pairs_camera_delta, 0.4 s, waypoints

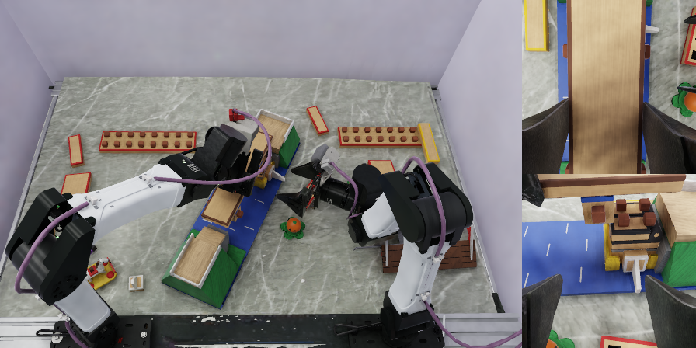R 64 21 1029, -89 -35 29, 45 -75 49, 78. L -51 2 985, 32 -18 93, 91 33 -25, 64. Camera 974, 3 -52 -85

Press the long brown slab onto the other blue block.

R: position x=+0 y=+0 z=+0 rotation rx=+0.1 ry=+0.1 rz=+0.0 | L: position x=-5 y=+18 z=+23 rotation rx=-1.2 ry=-0.9 rz=+0.0 grip=-40
